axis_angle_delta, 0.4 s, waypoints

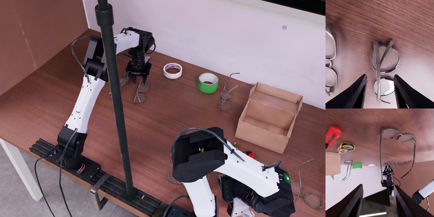R 143 -265 145, 49 65 -57, -75 65 10, 45. L 481 273 48, 2 0 -100, 33 -94 1, 39. Camera -430 -374 1021, 60 35 -72, 50 -87 0

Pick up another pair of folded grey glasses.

right position: 0.0 0.0 0.0; rotation: -0.89 -0.43 0.16 0.1
left position: -0.8 0.1 -2.0; rotation: -0.04 0.99 0.12 1.3; gripper: 3.5
